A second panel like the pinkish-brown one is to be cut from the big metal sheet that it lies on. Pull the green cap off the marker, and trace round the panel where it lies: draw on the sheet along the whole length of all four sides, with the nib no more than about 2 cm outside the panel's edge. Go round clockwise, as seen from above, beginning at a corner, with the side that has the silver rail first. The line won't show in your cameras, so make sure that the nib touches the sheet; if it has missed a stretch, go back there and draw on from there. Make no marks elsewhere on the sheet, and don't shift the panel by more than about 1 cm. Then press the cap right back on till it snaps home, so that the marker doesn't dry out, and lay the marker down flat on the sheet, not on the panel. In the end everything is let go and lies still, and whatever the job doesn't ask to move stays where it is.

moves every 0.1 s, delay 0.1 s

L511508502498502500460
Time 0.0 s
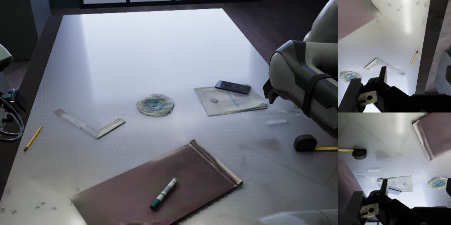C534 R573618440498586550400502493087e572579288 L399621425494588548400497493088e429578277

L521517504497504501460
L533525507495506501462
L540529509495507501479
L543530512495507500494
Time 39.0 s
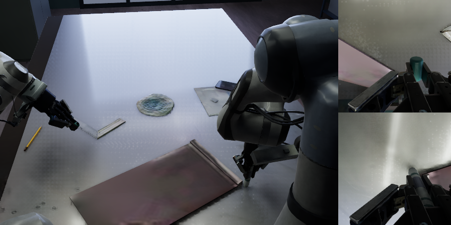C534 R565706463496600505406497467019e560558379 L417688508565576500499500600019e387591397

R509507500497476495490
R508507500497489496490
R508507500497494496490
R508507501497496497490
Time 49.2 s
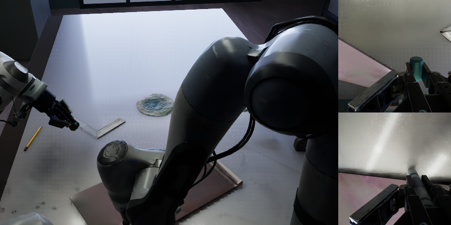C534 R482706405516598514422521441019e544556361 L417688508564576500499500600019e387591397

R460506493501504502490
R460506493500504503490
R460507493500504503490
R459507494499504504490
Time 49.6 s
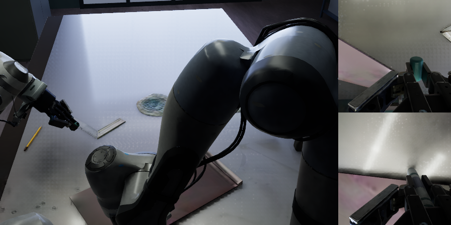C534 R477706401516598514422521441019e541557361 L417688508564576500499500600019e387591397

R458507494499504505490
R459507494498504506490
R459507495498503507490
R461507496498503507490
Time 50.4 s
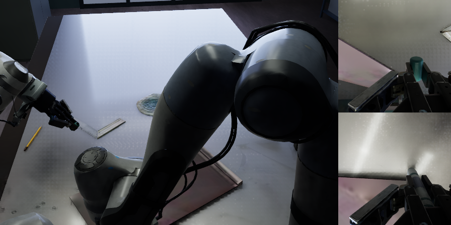C534 R467706394509599508419512443019e538558360 L417688508564576500499500600019e387591397

R466506501497501507490
R465507502497501507490
R465508504498501507490
R468509503498501506490
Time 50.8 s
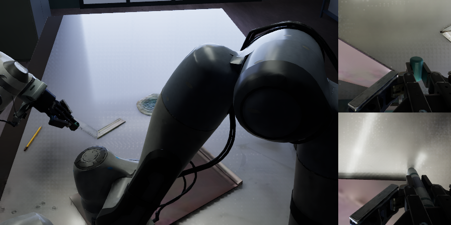C534 R463706392505600505418507443019e538558360 L417688508564576500499500600019e387591397

R470510501498500506490
R472511500498500505490
R475511502498478504490
R478511504498456503490
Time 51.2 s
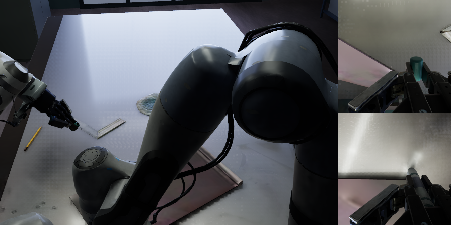C534 R460706391502600504420504440019e537559361 L417688508564576500499500600019e387591397

R480511505498439502490
R482511507498435502490
R484511507498452502490
R485511507498450502490
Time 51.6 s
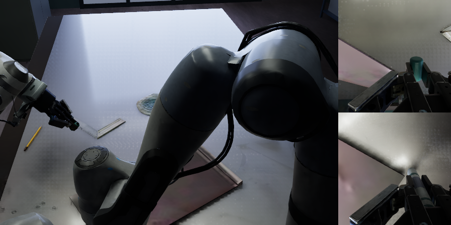C534 R459706390500600503466503406019e537559362 L417688508564576500499500600019e387591397

R485511507498443501490
R485511507498434501490
R485511507497429501490
R489511507497450501490
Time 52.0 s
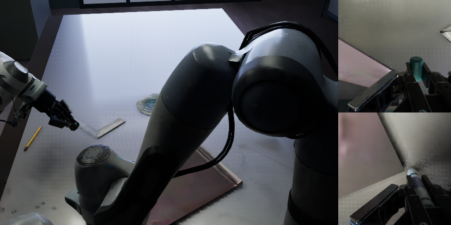C534 R459706390499600502527502404019e538559363 L417688508564576500499500600019e387591397

R492511506497472501490
R492511505497488501490
R492511505497496501490
R492510505497499501490
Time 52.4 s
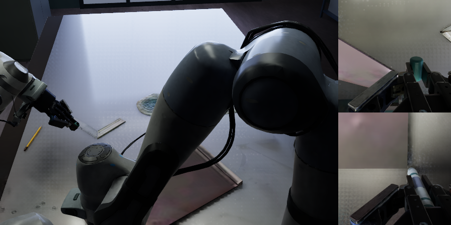C534 R459706391498600501557502418019e538559365 L417688508564576500499500600019e387591397

R492510505497500501490
R492510505497501501490
R492510505497501501490
R492510505497501501490
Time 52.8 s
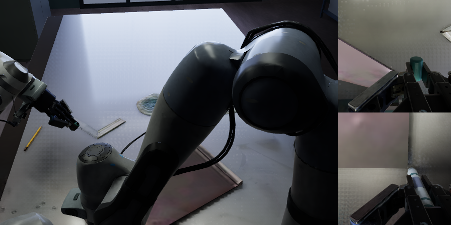C534 R459706391498600501558502419019e538559365 L417688508564576500499500600019e387591397

R492510505497501501490
R492510505497501501490
R492510505
R492510504
R492510504
R492510504
R492510504
R484508508495501499490
R477505512493501498490
R474505517491501496490
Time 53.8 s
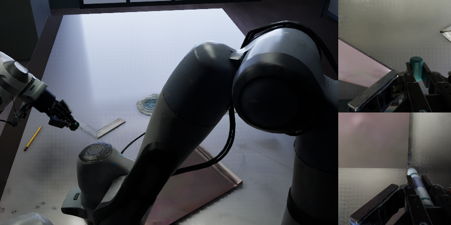C534 R459706391498600500558501419019e538559365 L417688508564576500499500600019e387591397

R473505522491501496490
R470506528490501497490
R469506533490501498490
R468507538491502498490
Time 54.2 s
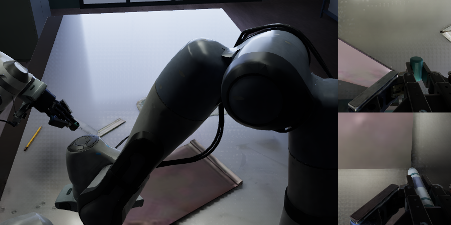C534 R457706394507599492558489420019e535562370 L417688508564576500499500600019e387591397

R468507541491502499490
R468507542493502499490
R469507544494502500490
R469507544496502501490
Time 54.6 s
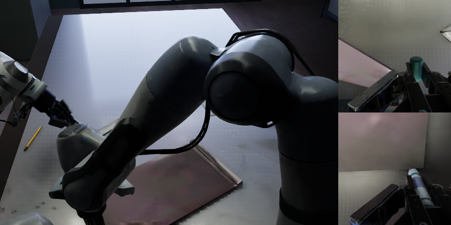C534 R453706399511598485558481421019e531565376 L417688508564576500499500600019e387591397

R471507545497502502490
R472508546499502503490
R473508547500502503490
R473508547501502503490
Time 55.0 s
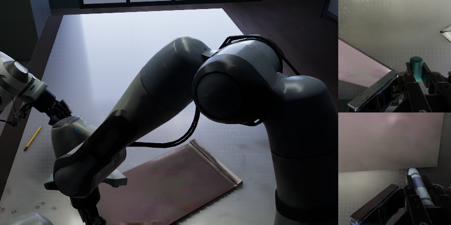C534 R449706405512597481557477421019e528569381 L417688508564576500499500600019e387591397

R474508548501502503490
R475508549502502503490
R476508550502502503490
R476509550502501502490
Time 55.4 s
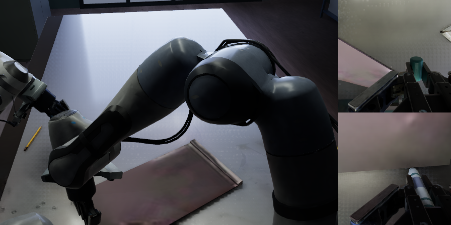C534 R445706411511597480557477421019e526573384 L417688508564576500499500600019e387591397

R477509551503501502490
R477509551503501502490
R477509552504501502490
R477509552504501502490
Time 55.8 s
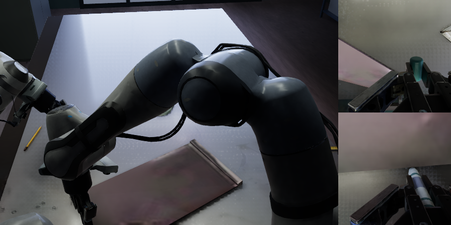C534 R441706416511597478557476421019e524576387 L417688508564576500499500600019e387591397

R477509552504501501490
R478509552505501501490
R478509553505501501490
R479509553505500501490
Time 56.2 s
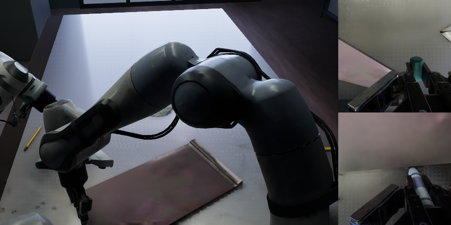C534 R436706422510597477556475421019e521581391 L417688508564576500499500600019e387591397

R479509553505500501490
R479509554506500501490
R479509554506501501490
R480510554506501500490
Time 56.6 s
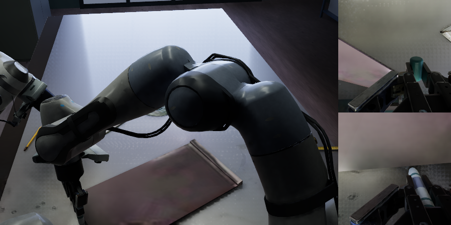C534 R432706428510597477557475422019e519585394 L417688508564576500499500600019e387591397

R480510554506501500490
R481509553507501500490
R481509553508501501490
R481509553509501502490
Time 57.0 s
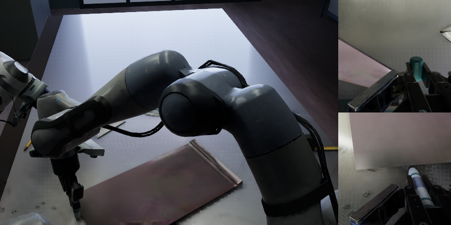C534 R429706433510597476557475422019e517590396 L417688508564576500499500600019e387591397

R482509553509501502490
R482509553510501502490
R481510553511501503490
R482510552512501503490
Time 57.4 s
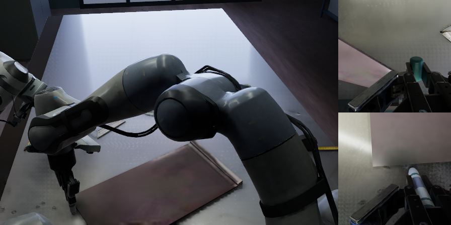C534 R424706438508597479558478421020e515593397 L417688508564576500499500600019e387591397

R483510551512501503490
R485509550512502504490
R485509549513502504490
R486509549513502504490
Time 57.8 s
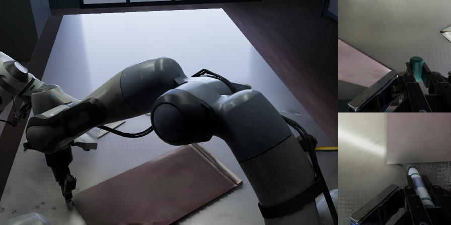C534 R421706443505598483558483421020e513596397 L417688508564576500499500600019e387591397

R487509549512502504490
R489510549512502504490
R491511549512502504490
R494511542511502503490
